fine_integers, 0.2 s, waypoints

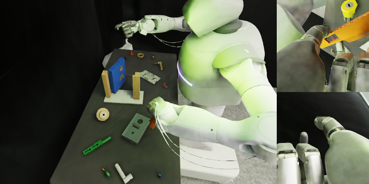R 525 -237 395, 36 91 20, -82 21 53, 28, tips -51 -72 199, -47 -106 197, -29 -73 101, -9 -76 96, 11 -84 87. L 253 205 165, -37 -31 -87, 75 -65 -9, 24, tips -44 80 195, -44 114 195, -23 80 98, -2 81 92, 15 86 84. Camera 364 727 826, 4 -70 -72, -100 -5 0
52513,-23736,39522,-4707,14550,14527,2778,-5060,-7193,19860,-4742,-10616,19693,-2907,-7336,10075,-888,-7648,9591,1055,-8449,8701,25278,20509,16460,26443,12411,-7319,2442,-4403,7969,19461,-4446,11372,19452,-2311,7991,9807,-226,8108,9239,1494,8578,8400

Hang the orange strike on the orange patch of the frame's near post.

50934,-22413,38261,-5729,14480,14477,3000,-5059,-7212,19855,-4727,-10576,19679,-2908,-7337,10075,-889,-7650,9589,1055,-8450,8701,25487,18280,17839,25852,12546,-8361,0,-4405,7965,19463,-4445,11372,19451,-2315,7998,9799,-226,8107,9240,1494,8578,8400
